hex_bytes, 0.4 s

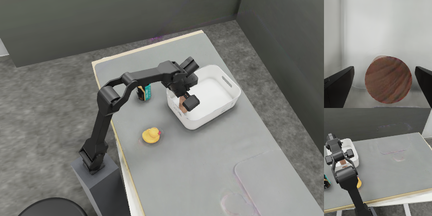R 98 1136 827, 29 94 18, 55 -1 -83, 73. Camera 1217, 0 83 56, 100 0 0

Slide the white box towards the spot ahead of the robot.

90D8CB53684D7F47E2293
